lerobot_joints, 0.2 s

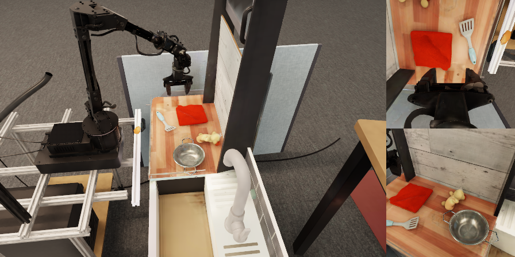R joints 31 6 30 10 54 -71, 229 160 111, -7 9 -99, -99 -12 6, 51. Camera 197 -549 628, 8 71 -70, 99 -11 1
{"j1.pos": 31.4, "j2.pos": 6.2, "j3.pos": 30.0, "j4.pos": 9.5, "j5.pos": 54.1, "j6.pos": -71.0, "grip.pos": 100}

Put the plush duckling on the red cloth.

{"j1.pos": 30.3, "j2.pos": 6.2, "j3.pos": 30.4, "j4.pos": 9.3, "j5.pos": 53.3, "j6.pos": -68.7, "grip.pos": 100}
